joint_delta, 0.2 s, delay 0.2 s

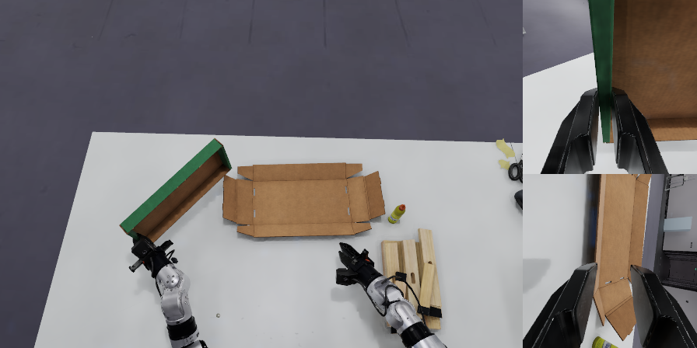R joints -10 -67 30 -11 -14 -2 12, 334 -160 97, 75 46 -47, 52 4 86, 27. L joints -16 21 23 -13 -31 43 40, 348 375 157, 70 67 -25, 71 -70 10, 9. Camera 42 37 1137, 45 2 -89, 1 -100 -2

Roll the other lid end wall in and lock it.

R363539541672554505671501 L414483494872643235531491
